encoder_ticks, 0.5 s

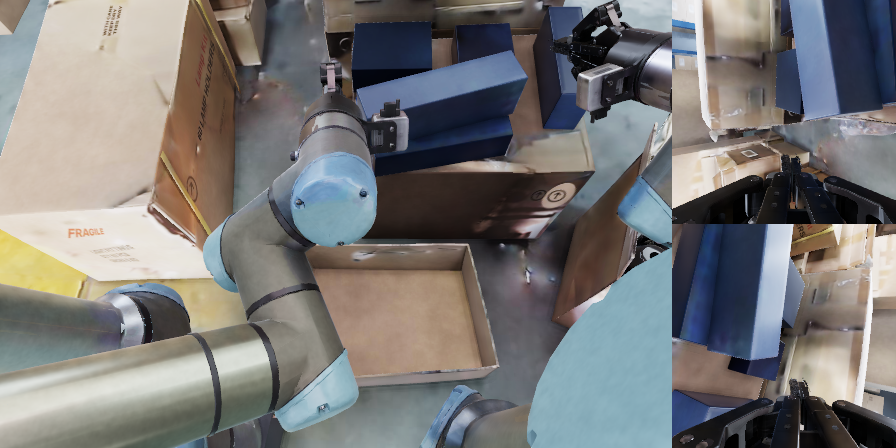R joints 63 -86 127 -175 -45 51, 616 -194 572, 75 43 -51, 41 29 86, 2. L joints 33 -104 140 -156 -35 -143, 499 125 564, 83 21 -51, -51 -8 -86, 3. Camera 81 -4 1058, 39 16 -91, 18 -98 -9
2768,1071,3491,62,1539,2625,2,2418,869,3645,275,1647,421,3

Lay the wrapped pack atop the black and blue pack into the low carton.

2802,1190,3506,-202,1515,2792,2,2380,987,3622,341,1762,186,0
